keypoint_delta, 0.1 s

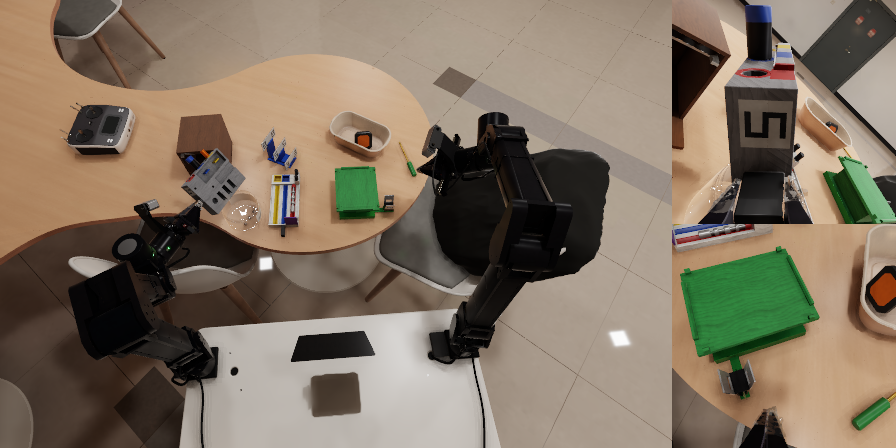R 206 757 550, -72 64 27, 35 0 94, 0. L -351 776 458, 40 7 91, 73 -62 -28, 22. Camera 927, -1 88 47, 100 1 0

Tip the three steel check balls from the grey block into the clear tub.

R500500500500500499500500499 L494500502485511506522490492
